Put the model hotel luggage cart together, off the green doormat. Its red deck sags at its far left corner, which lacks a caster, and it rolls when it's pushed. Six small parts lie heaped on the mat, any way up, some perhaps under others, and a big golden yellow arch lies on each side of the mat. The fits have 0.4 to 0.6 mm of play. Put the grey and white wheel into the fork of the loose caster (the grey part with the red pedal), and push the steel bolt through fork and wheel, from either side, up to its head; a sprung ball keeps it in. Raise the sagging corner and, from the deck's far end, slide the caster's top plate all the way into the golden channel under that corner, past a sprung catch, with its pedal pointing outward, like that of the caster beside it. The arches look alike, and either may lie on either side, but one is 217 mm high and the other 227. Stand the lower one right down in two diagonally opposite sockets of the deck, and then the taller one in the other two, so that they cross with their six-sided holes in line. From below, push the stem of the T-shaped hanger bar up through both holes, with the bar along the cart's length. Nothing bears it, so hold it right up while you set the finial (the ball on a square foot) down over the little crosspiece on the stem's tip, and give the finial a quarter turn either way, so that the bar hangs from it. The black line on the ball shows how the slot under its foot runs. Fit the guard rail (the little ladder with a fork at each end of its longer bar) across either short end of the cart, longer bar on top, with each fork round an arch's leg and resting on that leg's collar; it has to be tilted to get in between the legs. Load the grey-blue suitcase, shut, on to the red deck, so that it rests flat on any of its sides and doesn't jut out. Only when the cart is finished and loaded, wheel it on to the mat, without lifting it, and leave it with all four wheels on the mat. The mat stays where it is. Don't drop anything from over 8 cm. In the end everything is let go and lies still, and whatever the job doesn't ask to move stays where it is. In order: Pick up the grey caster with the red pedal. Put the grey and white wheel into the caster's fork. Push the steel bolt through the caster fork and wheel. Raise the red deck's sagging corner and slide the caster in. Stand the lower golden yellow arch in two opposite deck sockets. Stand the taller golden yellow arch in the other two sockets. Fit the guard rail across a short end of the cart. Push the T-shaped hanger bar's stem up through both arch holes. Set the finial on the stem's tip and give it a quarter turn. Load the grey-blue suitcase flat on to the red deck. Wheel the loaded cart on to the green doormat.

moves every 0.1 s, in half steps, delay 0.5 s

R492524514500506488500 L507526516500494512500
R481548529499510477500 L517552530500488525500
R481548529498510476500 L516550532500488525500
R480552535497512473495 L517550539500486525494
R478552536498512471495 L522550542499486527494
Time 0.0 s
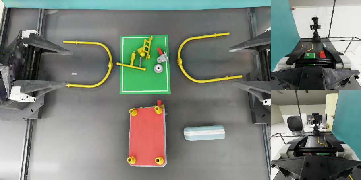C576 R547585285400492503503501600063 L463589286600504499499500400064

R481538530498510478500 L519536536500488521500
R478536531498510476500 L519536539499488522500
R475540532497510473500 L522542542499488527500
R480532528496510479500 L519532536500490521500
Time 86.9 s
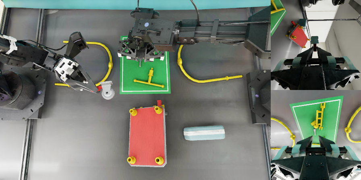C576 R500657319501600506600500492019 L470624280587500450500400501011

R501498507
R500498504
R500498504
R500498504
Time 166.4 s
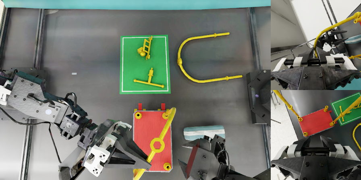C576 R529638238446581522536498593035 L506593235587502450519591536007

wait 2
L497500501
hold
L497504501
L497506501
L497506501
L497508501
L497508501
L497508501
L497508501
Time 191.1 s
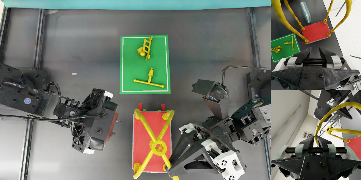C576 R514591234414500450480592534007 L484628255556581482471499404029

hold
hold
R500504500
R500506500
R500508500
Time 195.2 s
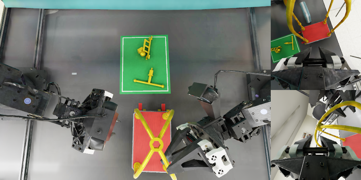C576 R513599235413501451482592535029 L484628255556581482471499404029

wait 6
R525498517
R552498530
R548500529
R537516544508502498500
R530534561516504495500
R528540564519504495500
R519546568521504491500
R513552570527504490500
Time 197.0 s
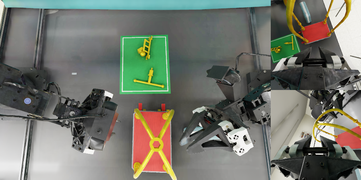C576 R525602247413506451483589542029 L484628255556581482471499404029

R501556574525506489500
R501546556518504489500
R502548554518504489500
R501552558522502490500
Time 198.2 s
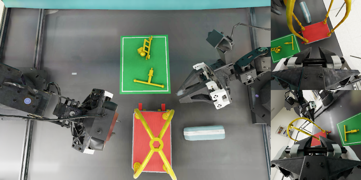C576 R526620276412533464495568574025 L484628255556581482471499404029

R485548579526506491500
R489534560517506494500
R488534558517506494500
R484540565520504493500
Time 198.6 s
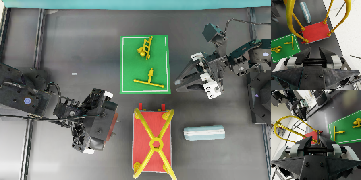C576 R526627286414541470499558581024 L484628255556581482471499404029

R483548578524506490500
R487534559516506493500
R485534558516506493500
R483540566520506493500
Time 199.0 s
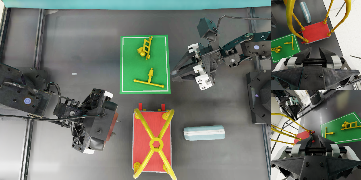C576 R524634296415548478502546589020 L484628255556581482471499404029

R481548579526508491500
R487532559515508494500
R486532557515508494494
R480538567520506493494
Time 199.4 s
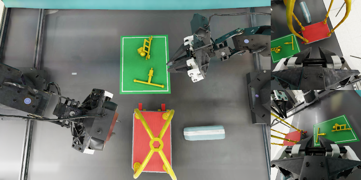C576 R522639305416553484505536593020 L484628255556581482471499404029

R477542572521508491500
R485532558515508494500
R488526550511506497500
R486524545511506497500
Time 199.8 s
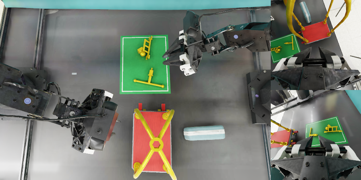C576 R519646315418557493507522597017 L484628255556581482471499404029

R487522543509506496500
R490518538509506496500
R491516532506506497500
R492514530505506498500
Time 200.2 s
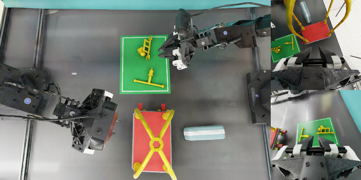C576 R516651323420560501509511599014 L484628255556581482471499404029

R494512527505504498500
R495510525
R495508525503504499500
R495510525504506498500
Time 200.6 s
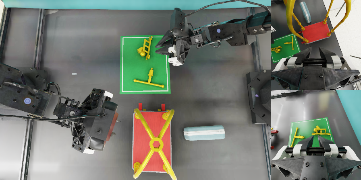C576 R514655329422562506510504599014 L484628255556581482471499404029

R498506520
R498504515
R499502511
R500502509
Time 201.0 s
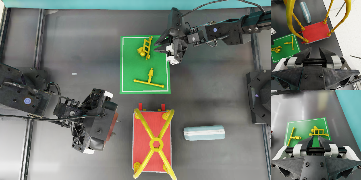C576 R513657332422562508511501599014 L484628255556581482471499404029

R500502509
R500500509
R501502507
R502502505
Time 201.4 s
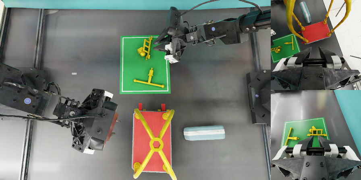C576 R512657333423563510512499599014 L484628255556581482471499404029

R502502504
hold
hold
hold
hold
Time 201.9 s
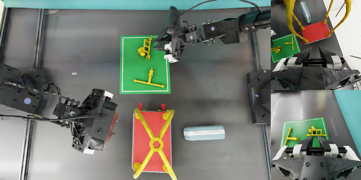C576 R512658334423563510513499599014 L484628255556581482471499404029

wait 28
R488508500
R478516502
R473516503
R478512499
R480508495
R481508496
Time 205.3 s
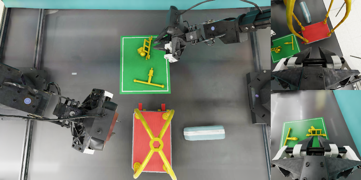C576 R512658335423563511513500599014 L484628255556581482471499404029

R480506498
R480508498
R481506496
R483508497
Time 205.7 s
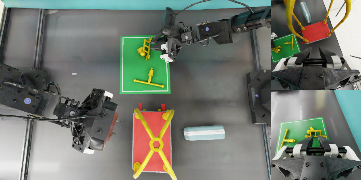C576 R509661336423563511514500599014 L484628255556581482471499404029

R486502497
R493500496
R496500495
R496498495
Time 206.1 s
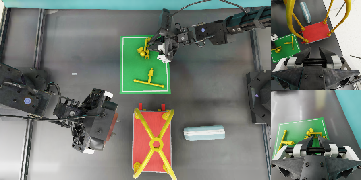C576 R507663336423563511514500599014 L484628255556581482471499404029

R496498495
R496500495
R498500496
R498500496
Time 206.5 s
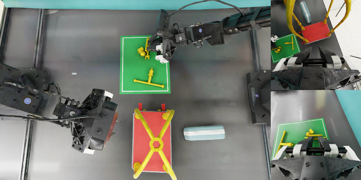C576 R505663336423563511514500599014 L484628255556581482471499404029

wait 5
R501500503500500500486
R502500501500500500486
R501498503
hold
hold
hold
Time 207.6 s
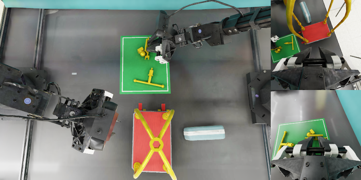C576 R505663335423563511513499599004 L484628255556581482471499404029

hold
hold
hold
hold
R499466497
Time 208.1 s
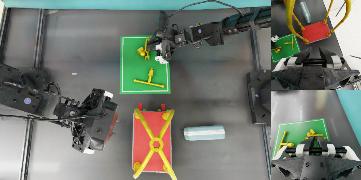C576 R505663335423563510513499599004 L484628255556581482471499404029

R500432496
R500420479503514495497
R499426461506526490497
R499448437500532484497
R502462428493534480497
R505470447493530484497
R504474461489522487497
R499470461482522487497
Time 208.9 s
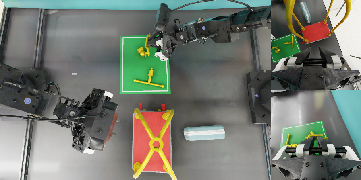C576 R505655335426565515520500598004 L484628255556581482471499404029

R496466454473526487497
R494462446469526485497
R494464446465522485497
R493466448465518485497
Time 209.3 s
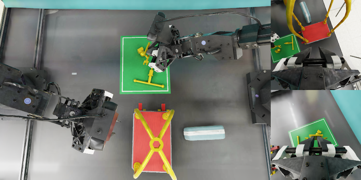C576 R506650323439575527539499592004 L484628255556581482471499404029

R493466452461516487497
R493468455461514487497
R494470458460510489497
R495476460459508488497
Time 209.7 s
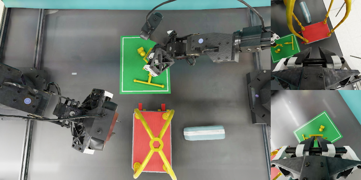C576 R507648317451584523553508584004 L484628255556581482471499404029

R495480465459506488497
R495480468458506490497
R495480468458504490497
R495480468455502490497
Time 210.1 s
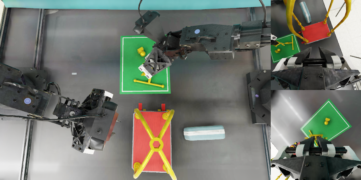C576 R507644309461592507563521575004 L484628255556581482471499404029

R497478469454500492497
R496478470456500493497
R496478470455498495497
R494478469454496497497
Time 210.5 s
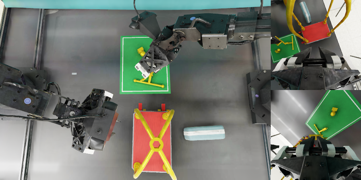C576 R507641301470594482569535563004 L484628255556581482471499404029

R495478472454496497497
R495478472455494498497
R495478472454494499497
R495476472453494501497
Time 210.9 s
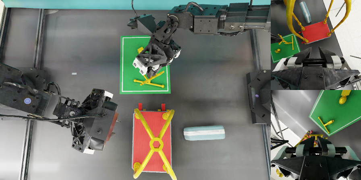C576 R507638296475587457572546551004 L484628255556581482471499404029

R497476473452494503497
R497474473452494503497
R496474475451492505497
R496474475453492506497
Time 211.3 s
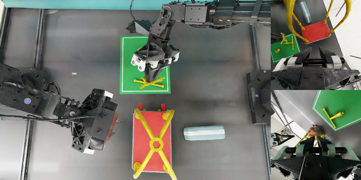C576 R507637291479575437574554540004 L484628255556581482471499404029

R498474476453494506497
R498474478452494507497
R498474471452494507497
R498476467452494507497
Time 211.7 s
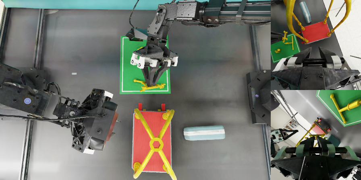C576 R507634286483552417574563524004 L484628255556581482471499404029

R499480474467496506497
R500484472481496505497
R500488468490498506497
R501490466493498505497
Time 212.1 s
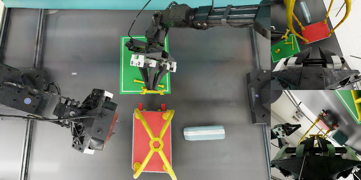C576 R507632282485531406573567511004 L484628255556581482471499404029

R502490469495498504497
R502488471495498504497
R502486476496498507497
R502484476496498507497
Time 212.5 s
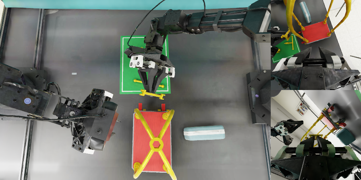C576 R507631278486515402572569500004 L484628255556581482471499404029

R502482476496498507497
R502482480496498507497
R502480485496498507497
R503482490498498508497
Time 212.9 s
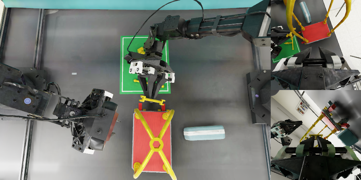C576 R507632274487514402573569500004 L484628255556581482471499404029

R504482493499500506497
R504482493499500506497
R504480493498500508497
R501482494499498506497
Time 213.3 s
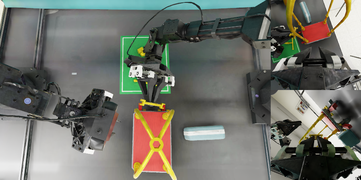C576 R507632272487513402573568499004 L484628255556581482471499404029

R500488496
R501494498
R498496499
hold
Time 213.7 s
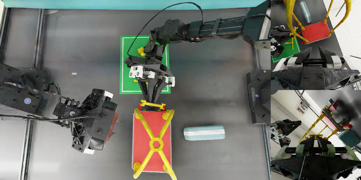C576 R507631272486513402572570499004 L484628255556581482471499404029

hold
hold
R498498499495496502497
R499498497490490501497
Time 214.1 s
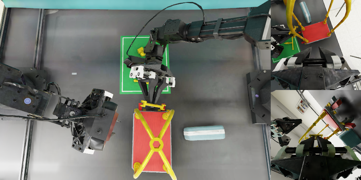C576 R507630271487512402571570499004 L484628255556581482471499404029

R498502495487486499497
R499510493486486497497
R499514493484486496497
R498512495484486496497
R498512496484486496497
R498512495484486496497
R498510495484486496497
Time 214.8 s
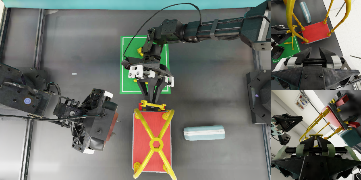C576 R507628270494506400570572500004 L484628255556581482471499404029

R499510493486486497497
R500512496486486497497
R500512496484486496497
R498512492488488498497
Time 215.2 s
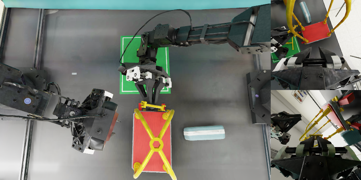C576 R507628269501498400570571500004 L484628255556581482471499404029

R498510487490492497497
R498510487495496497497
R498512487
R498512487
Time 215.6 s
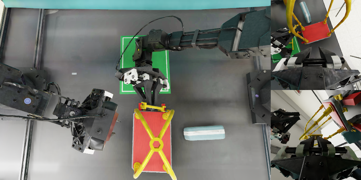C576 R507627268511489401570571500004 L484628255556581482471499404029

R499512486
R499512490
R500512496
R500512500
